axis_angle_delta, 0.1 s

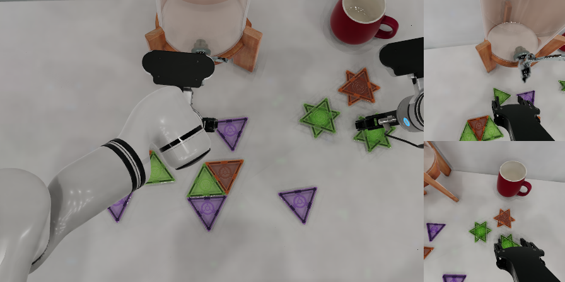R 412 -315 33, 22 2 -97, 9 -100 0, 62. L 445 24 42, 32 -3 -95, -19 -98 -3, 62. Camera 169 14 928, 26 -3 -97, -11 -99 0

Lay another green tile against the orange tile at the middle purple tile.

right position: 0.0 0.0 0.0; rotation: -0.09 0.96 0.28 0.1; gripper: 6.2
left position: 2.3 1.4 -1.3; rotation: -0.28 -0.31 0.91 7.0; gripper: 6.2
